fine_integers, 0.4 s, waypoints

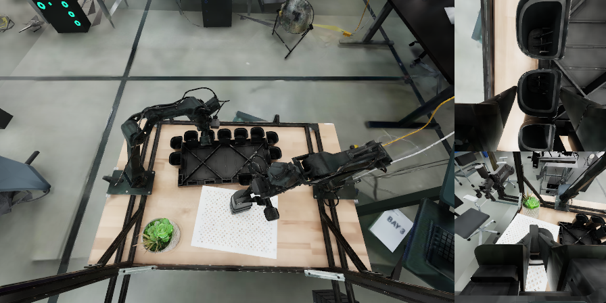R -131 -33 321, -25 76 -60, 96 28 -4, 11. L 249 134 86, 1 -15 -99, -100 -9 0, 69. Camera -257 21 941, 43 1 -90, 2 -100 0
-13087,-3347,32133,-13943,-18260,-6432,1135,24900,13396,8623,22393,-20512,1667,6860

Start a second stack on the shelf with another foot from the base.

-13087,-3347,29933,-13973,-18136,-6487,3614,24900,13396,8623,22440,-20416,1718,4578
